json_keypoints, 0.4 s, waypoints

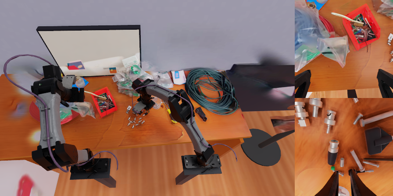R 347 -9 35, -1 -1 -100, 72 69 -1, 15. L 272 359 297, 44 0 -90, 0 -100 0, 90. Camera -199 16 977, 56 -3 -83, -4 -100 1
{"right": {"points": [348.6, -7.9, 155.1, 334.3, -20.7, 35.3, 360.0, 3.7, 34.9]}, "left": {"points": [219.6, 359.1, 405.2, 272.4, 304.1, 297.5, 272.1, 413.7, 297.3]}}

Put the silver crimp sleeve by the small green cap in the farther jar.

{"right": {"points": [348.0, -8.7, 132.3, 334.4, -22.8, 12.6, 359.9, 3.0, 12.1]}, "left": {"points": [219.5, 359.1, 405.3, 272.3, 304.1, 297.6, 272.0, 413.7, 297.3]}}
